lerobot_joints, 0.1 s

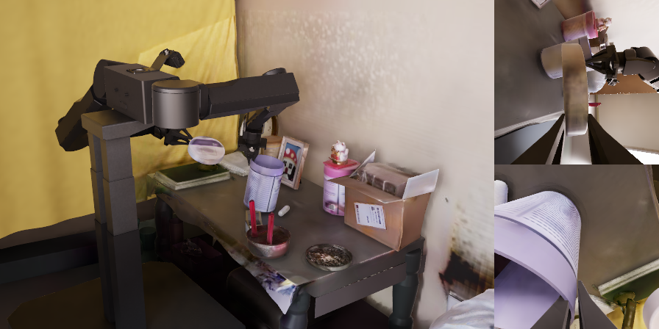R joints -88 -3 122 -71 64 16 -46, 466 111 179, 5 20 -98, -76 64 9, 6. L joints -15 -48 10 96 117 -6 -61, 341 340 229, 50 -81 -31, -5 -38 92, 24. Camera -668 -1435 870, 55 76 -34, 81 -59 0
{"right_j1.pos": -87.8, "right_j2.pos": -3.5, "right_j3.pos": 121.6, "right_j4.pos": -70.6, "right_j5.pos": 64.2, "right_j6.pos": 16.5, "right_j7.pos": -45.6, "right_grip.pos": 6, "left_j1.pos": -14.6, "left_j2.pos": -48.3, "left_j3.pos": 10.2, "left_j4.pos": 96.4, "left_j5.pos": 117.0, "left_j6.pos": -6.0, "left_j7.pos": -60.8, "left_grip.pos": 24}

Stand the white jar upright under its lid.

{"right_j1.pos": -85.8, "right_j2.pos": -6.7, "right_j3.pos": 121.9, "right_j4.pos": -73.7, "right_j5.pos": 69.8, "right_j6.pos": 24.2, "right_j7.pos": -45.9, "right_grip.pos": 0, "left_j1.pos": -16.7, "left_j2.pos": -45.2, "left_j3.pos": 13.7, "left_j4.pos": 97.0, "left_j5.pos": 121.8, "left_j6.pos": -2.6, "left_j7.pos": -63.3, "left_grip.pos": 0}
